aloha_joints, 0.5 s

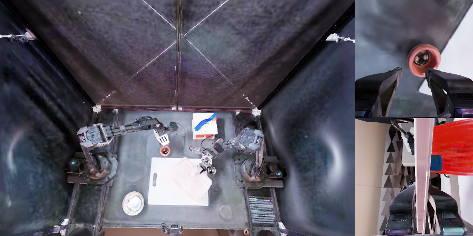R joints -29 23 54 104 93 -77, -48 -114 137, -74 67 9, -8 5 -100, 5. L joints 31 17 12 -17 60 8, 151 86 75, -21 -15 -97, -85 -47 25, 35. Camera -164 3 1142, 42 -1 -91, 1 -100 1
[0.549, 0.292, 0.213, -0.298, 1.055, 0.140, 0.55, -0.509, 0.403, 0.943, 1.809, 1.618, -1.344, 0.08]

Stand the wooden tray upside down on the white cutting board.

[0.547, 0.313, 0.217, -0.293, 1.048, 0.127, 0.56, -0.508, 0.409, 0.955, 1.816, 1.632, -1.368, 0.00]
